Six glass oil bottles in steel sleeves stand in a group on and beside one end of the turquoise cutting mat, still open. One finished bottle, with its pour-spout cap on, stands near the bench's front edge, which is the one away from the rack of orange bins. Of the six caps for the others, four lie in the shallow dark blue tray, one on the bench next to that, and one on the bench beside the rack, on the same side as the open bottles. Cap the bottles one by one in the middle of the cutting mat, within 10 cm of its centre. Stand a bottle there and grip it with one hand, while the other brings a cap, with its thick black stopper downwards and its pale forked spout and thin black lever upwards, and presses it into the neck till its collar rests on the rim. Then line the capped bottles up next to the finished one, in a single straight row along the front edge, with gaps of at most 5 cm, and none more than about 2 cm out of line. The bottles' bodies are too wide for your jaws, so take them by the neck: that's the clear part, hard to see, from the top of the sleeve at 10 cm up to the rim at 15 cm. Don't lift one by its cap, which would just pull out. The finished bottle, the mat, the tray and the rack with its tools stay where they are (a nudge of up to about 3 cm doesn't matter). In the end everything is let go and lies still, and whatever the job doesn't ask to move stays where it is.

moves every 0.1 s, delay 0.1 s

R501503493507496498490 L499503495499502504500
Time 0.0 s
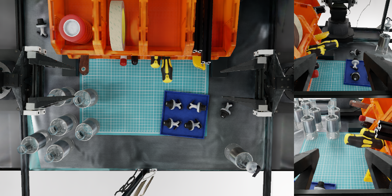C594 R547648248402518500500501600057 L460640250600500498498493400057

R501506486514491496490 L497505489497504507500
R501506480518488495495 L496505484496506509500
R501506479518487495500 L495501482495506509500
R500504480519487495500 L493501480494506511500
R499504481518487496500 L492501479494506512500
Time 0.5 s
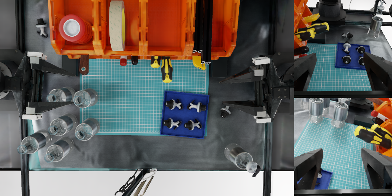C594 R548652242404527491485479597047 L458645245598515491493489401057

R498504482518487496500 L490502477495506513500
R498504482518487495500 L488502477497506513500
R497504482517487495500 L486504476500507513500
R497504483516487495500 L485504476502507513500
R497504483516487496500 L485504477502506513500
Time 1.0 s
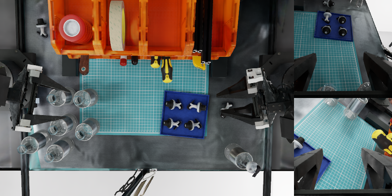C594 R549657235410540483464453580047 L453650235591537480487480403057

R496504484516487495500 L485504478502505512500
R496505484516487495500 L486505480502504511500
R495505485515487495500 L486504481503503510500
R495505485515486496500 L486504482503502509500
R495506486515486496500 L486504482503502508500
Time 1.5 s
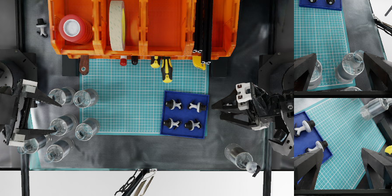C594 R548662229419554478444438555047 L445655226580556476486479403057

R496506486515486495500 L487503483504502506500
R496506485515486495500 L487504484504501506500
R495505486514486496500 L486503484504501505500
R495505487514485496500 L486504484504500504500
R495506488514485496500 L485503483504500503500
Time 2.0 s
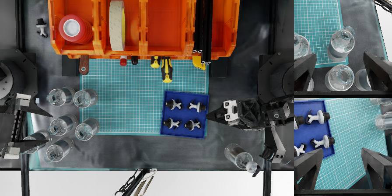C594 R547668224430567476429434522047 L437660219571567478486483402057

R495507488514485495500 L485503483504500502500
R495506488514485496500 L484503484504500501500
R494506489514485496500 L483503485504499500500
R494506490514484496500 L482502485504499499500
R494506491513484496500 L481503485504499498500
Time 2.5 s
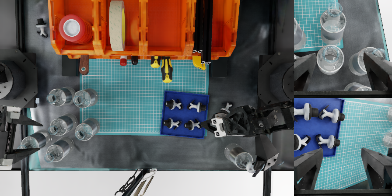C594 R545673220442579479422439487047 L429665212568572484488489401057

R495507491513484496500 L479504485504499497500
R495507491513484495500 L478503485504499496500
R494506491512483495500 L476503485503499495500
R494506492512483495500 L475504487503498494500
R494507493512483495500 L473504488503498493500
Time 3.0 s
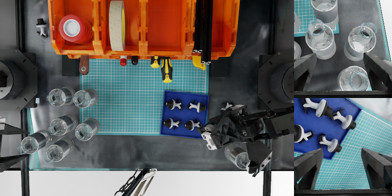C594 R543679218456588484425453453047 L418669207570571490490496401057

R495507492512483495500 L471504488502498492500
R495507493512483496500 L468506489501499490500
R495507493511482495500 L467508490501499489500
R495507494511482495500 L468510493501499488500
R496508495511482495500 L472512494500499488500
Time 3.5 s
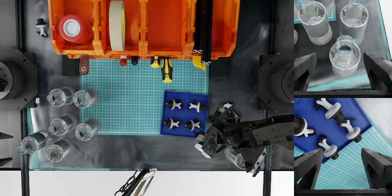C594 R542685216468594491438472426047 L403675203579562494492501400057

R496508494511482495500 L483509496500499491500
R496508494511482495500 L493505498499500494500
R496508494511481495500 L505504499499499497500
R496508495511481494500 L511504499
R497509494510481494500 L510501500
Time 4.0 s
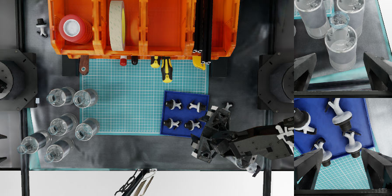C594 R540691214479598501461493408047 L398680201584554495492503400057

R498510494510481495500 L508498501
R500511493509483496500 L504497501
R501510493507486497500 L504497501
R501508494505490497500 L503497501
R501506495504492498500 L504497501
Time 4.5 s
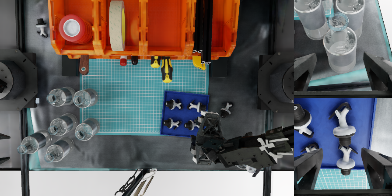C594 R540698212487599511486509401047 L399681201584554495492502400057

R500501496502495499500 L503497501
R499500497501497500500 L502497501
R498500498 L501497501
R498502499
R498502499
